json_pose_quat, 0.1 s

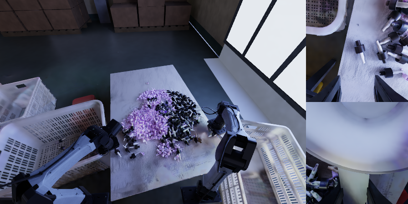R 301 -450 122, -3 2 -100, -96 -28 2, 24. L 237 183 164, 23 12 -97, 43 -90 -1, 44. Camera -53 -54 856, 67 -3 -75, -6 -100 -2
{"right": {"position": [0.301, -0.450, 0.122], "rotation": [0.003, 0.801, -0.598, -0.017], "gripper": 0.024}, "left": {"position": [0.237, 0.183, 0.164], "rotation": [0.033, -0.968, -0.216, -0.126], "gripper": 0.044}}

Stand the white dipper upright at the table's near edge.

{"right": {"position": [0.301, -0.449, 0.134], "rotation": [0.001, 0.802, -0.597, -0.007], "gripper": 0.000}, "left": {"gripper": 0.043}}
